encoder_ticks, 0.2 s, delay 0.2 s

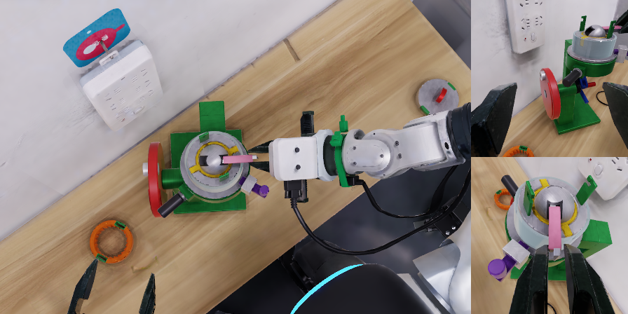R joints 61 -125 -48 -42 74 -2 -14, 246 -66 249, 57 63 -53, 81 -53 24, 10. L joints 23 70 -2 -13 -59 -29 -38, 225 167 244, 62 -78 -5, -78 -62 1, 69. Camera 127 59 1050, 17 -12 -98, -60 -80 0
2743,631,1500,1574,2887,2020,1892,10,2312,2839,2029,1898,1373,1723,1621,69

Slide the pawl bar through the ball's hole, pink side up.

2747,611,1496,1580,2897,2015,1880,0,2312,2839,2029,1898,1373,1723,1621,70
